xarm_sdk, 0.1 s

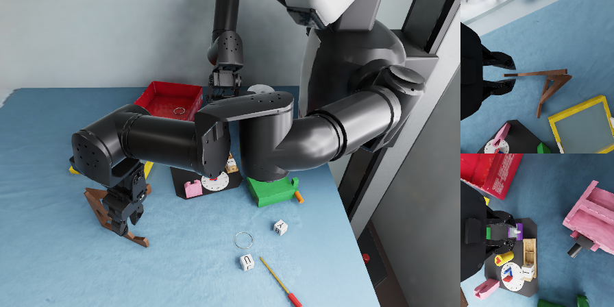R 375 -85 33, 20 6 -98, -29 96 0, 26. L 573 286 75, 19 -11 -98, -49 -87 0, 24. Camera 315 703 724, -1 -73 -68, -100 1 0
right.set_servo_cartesian([375.0, -84.9, 33.5, 179.9, 12.0, -162.9])
right.set_gripper_position(239)
left.set_servo_cartesian([573.1, 285.6, 75.1, -179.8, -12.7, -29.3])
left.set_gripper_position(224)

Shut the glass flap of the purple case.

right.set_servo_cartesian([374.1, -85.8, 29.3, 180.0, 11.9, -163.0])
right.set_gripper_position(236)
left.set_servo_cartesian([573.4, 285.7, 75.0, -179.9, -12.7, -29.3])
left.set_gripper_position(226)
